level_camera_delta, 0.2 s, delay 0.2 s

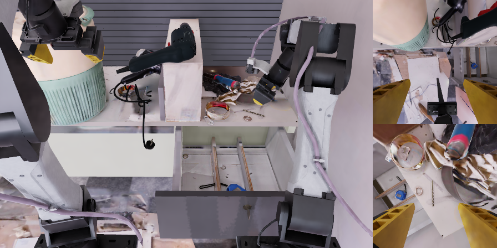R 252 465 749, -31 92 22, 51 -3 86, 79. L -248 237 535, 2 88 47, 100 -1 -2, 94. Camera 544, 0 62 79, 100 0 0

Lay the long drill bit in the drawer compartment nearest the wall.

R490522499497498504501 L500500500500500500500
